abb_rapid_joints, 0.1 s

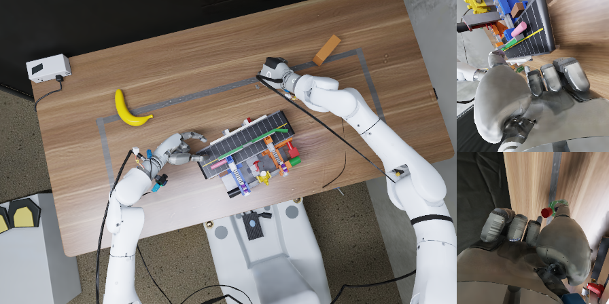R joints 2 -34 -60 -65 -71 30 23, 723 -168 91, 38 -47 -80, -78 -63 0, 41, tips -65 -139 231, -63 -190 231, -28 -145 132, -7 -147 129, 13 -153 122. L joints 35 54 25 -96 -22 20 -42, 530 137 158, -43 -75 -50, 79 -4 -62, 61, tips -73 133 219, -76 208 220, -33 152 123, -12 154 120, 8 159 113. Camera 404 98 1133, 10 -3 -99, -28 -96 0
T_ROB_R: MoveAbsJ [2.0,-33.6,-59.6,-65.1,-71.3,30.3,23.0], vmax, fine, tool0;
T_ROB_R: g_MoveTo 41.2;
T_ROB_R: Set_thumb [-65.3,-139.3,230.8];
T_ROB_R: Set_index [-62.7,-189.8,230.8];
T_ROB_R: Set_middle [-28.2,-145.3,131.9];
T_ROB_R: Set_ring [-7.1,-146.8,129.0];
T_ROB_R: Set_little [12.7,-152.8,121.9];
T_ROB_L: MoveAbsJ [35.0,53.9,25.3,-96.3,-22.2,20.5,-42.3], vmax, fine, tool0;
T_ROB_L: g_MoveTo 60.9;
T_ROB_L: Set_thumb [-73.5,133.3,219.3];
T_ROB_L: Set_index [-75.9,207.8,220.4];
T_ROB_L: Set_middle [-32.6,151.7,122.7];
T_ROB_L: Set_ring [-11.7,153.7,120.4];
T_ROB_L: Set_little [8.2,159.4,113.2];

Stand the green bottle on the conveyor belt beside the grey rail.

T_ROB_R: MoveAbsJ [2.0,-33.5,-59.5,-64.9,-71.2,30.0,23.3], vmax, fine, tool0;
T_ROB_R: g_MoveTo 0.0;
T_ROB_R: Set_thumb [-60.0,-149.3,228.5];
T_ROB_R: Set_index [-57.9,-176.3,227.9];
T_ROB_L: g_MoveTo 62.5;
T_ROB_L: Set_thumb [-73.4,134.0,219.2];
T_ROB_L: Set_index [-75.7,207.4,220.4];
T_ROB_L: Set_middle [-32.7,151.8,122.5];
